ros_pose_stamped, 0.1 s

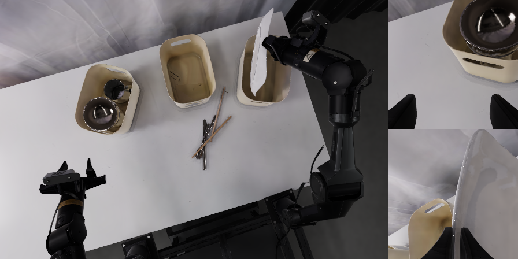R 547 -299 340, 72 28 -63, -27 -73 -63, 6. L 382 331 251, 74 7 -67, -15 -95 -27, 60. Camera 338 -24 918, 7 -2 -100, -28 -96 0
right_pose: {position: {x: 0.5467, y: -0.2993, z: 0.3402}, orientation: {x: -0.866, y: 0.258, z: -0.338, w: 0.264}}
right_gripper: {position: 0.0060}
left_pose: {position: {x: 0.3820, y: 0.3314, z: 0.2512}, orientation: {x: -0.904, y: 0.126, z: -0.398, w: 0.093}}
left_gripper: {position: 0.0595}

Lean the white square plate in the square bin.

right_pose: {position: {x: 0.5527, y: -0.2912, z: 0.2996}, orientation: {x: -0.885, y: 0.252, z: -0.329, w: 0.214}}
right_gripper: {position: 0.0000}
left_pose: {position: {x: 0.3820, y: 0.3314, z: 0.2512}, orientation: {x: -0.903, y: 0.127, z: -0.399, w: 0.094}}
left_gripper: {position: 0.0597}
